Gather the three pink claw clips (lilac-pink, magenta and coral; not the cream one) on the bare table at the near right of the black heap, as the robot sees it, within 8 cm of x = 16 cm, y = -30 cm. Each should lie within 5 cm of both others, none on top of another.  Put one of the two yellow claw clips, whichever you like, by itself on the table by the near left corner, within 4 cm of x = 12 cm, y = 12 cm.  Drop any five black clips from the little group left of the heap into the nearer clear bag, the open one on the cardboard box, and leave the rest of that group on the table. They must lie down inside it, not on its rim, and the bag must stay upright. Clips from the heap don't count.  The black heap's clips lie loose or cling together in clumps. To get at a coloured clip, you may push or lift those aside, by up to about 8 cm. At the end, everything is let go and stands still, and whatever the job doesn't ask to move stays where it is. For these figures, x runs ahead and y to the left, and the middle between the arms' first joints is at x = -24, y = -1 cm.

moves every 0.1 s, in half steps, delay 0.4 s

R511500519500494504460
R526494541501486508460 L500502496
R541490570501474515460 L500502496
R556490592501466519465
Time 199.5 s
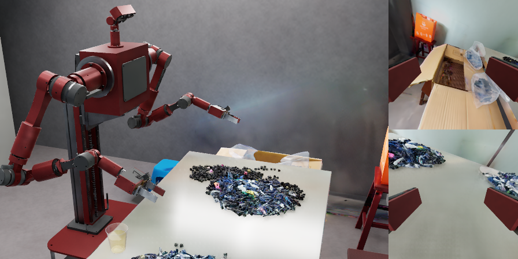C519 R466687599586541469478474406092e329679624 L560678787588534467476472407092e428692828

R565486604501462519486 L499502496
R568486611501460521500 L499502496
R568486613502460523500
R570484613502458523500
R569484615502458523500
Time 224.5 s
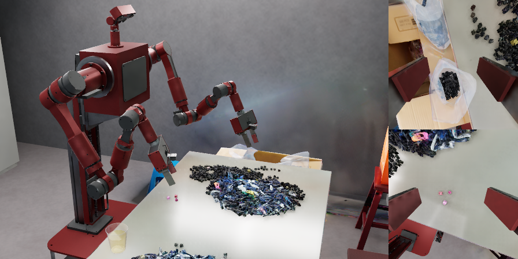C519 R478679621542591500498501400092e417684628 L572686724537589474444500417061e499669783

L562504408498476494500
L561508411498478494500
L551526432498484494500
L540550453499488498500
L526544478
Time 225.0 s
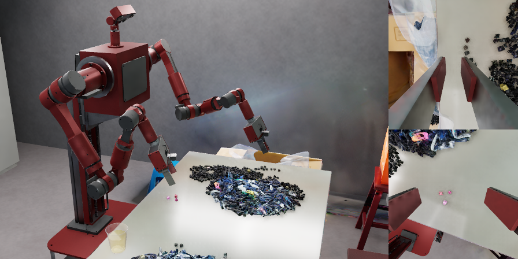C519 R478679621542591500498501400092e417684628 L586688704545587481462500408020e503656770

L514530492
L506518498
hold
hold
hold
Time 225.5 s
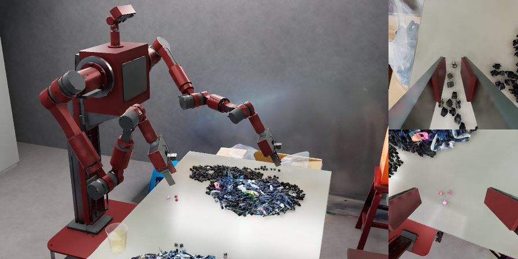C519 R478679621542591500498501400092e417684628 L597698690549586486473500404020e508639760

L503504497
L507508491
L507508491
L506506493
L503510497
L502512499
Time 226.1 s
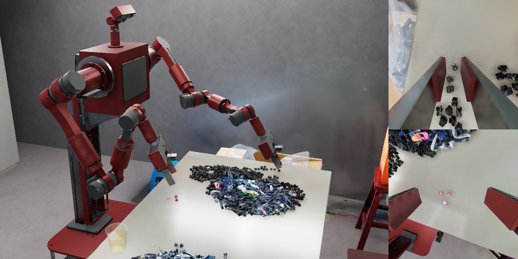C519 R478679621542591500498501400092e417684628 L598700690549586486473500404020e509637759

L500510500
L500506500
L500504500500500500487
L500504500500500500487
hold
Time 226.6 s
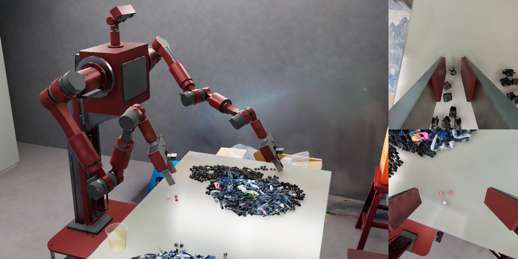C519 R478679621542591500498501400092e417684628 L599703689549586486473500404020e510634758

hold
hold
hold
L500484500
L500466500
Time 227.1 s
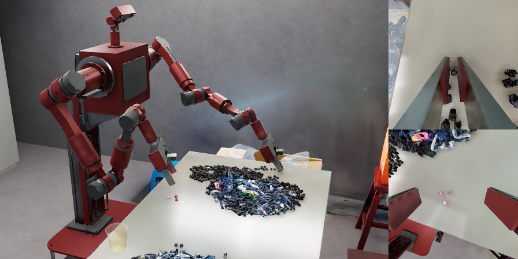C519 R478679621542591500498501400092e417684628 L599704689549586486473500404010e510634758

L495440508500504500500
L487422518501508502500
L464442552501514504500
L443462581501522504500
L433492596503522507500
L432502598503522507500
L431506596502522506500
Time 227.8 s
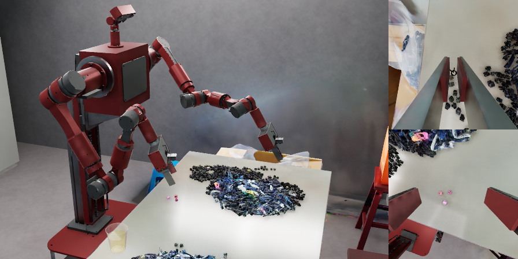C519 R478679621542591500498501400092e417684628 L597688692549586484468500405010e508640761

L433506596504522505500
L435516595504522505500
L436526592502522506500
L457556561502516506500
L478582532501510504500
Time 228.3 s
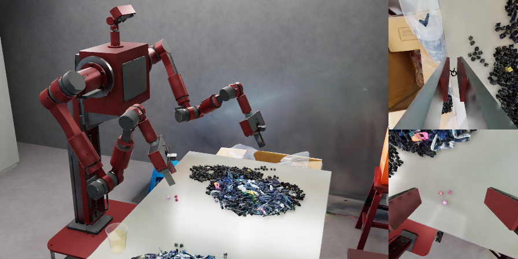C519 R478679621542591500498501400092e417684628 L579685717540589476448500414010e500663777

L489568515
L496546506
L500522500
L500506500
hold
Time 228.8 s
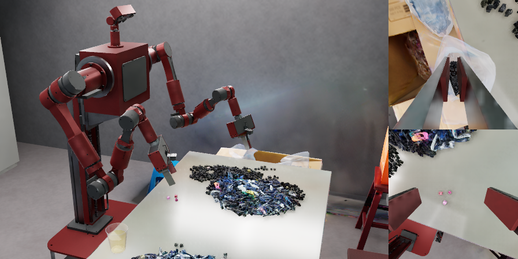C519 R478679621542591500498501400092e417684628 L567698734532591473436500424010e493676791

hold
hold
L500498500500500500510
L500498500500500500510
L500480500
L500464500
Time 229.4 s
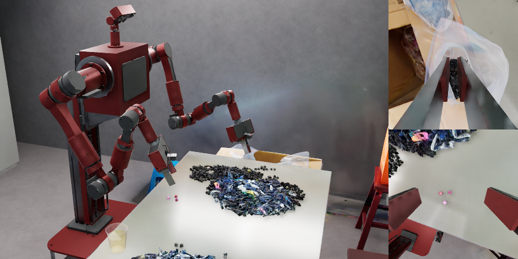C519 R478679621542591500498501400092e417684628 L567701734532590472435500424010e491678793

L511444483500494500500
L521430464500486500500
L537444435499478498500
L550464413499474498500
L554480405500472500500
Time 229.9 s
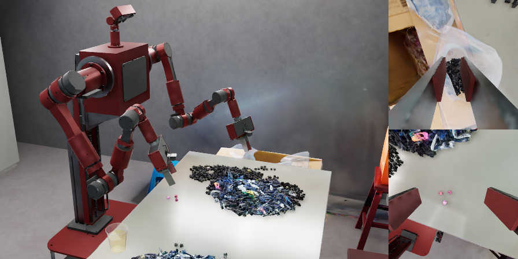C519 R478679621542591500498501400092e417684628 L567697734532591473436500423019e493676791

L557488402500472500500
L557498402500472500500
L558502404499472498500
L548524429501482497500
L540542448502492499500
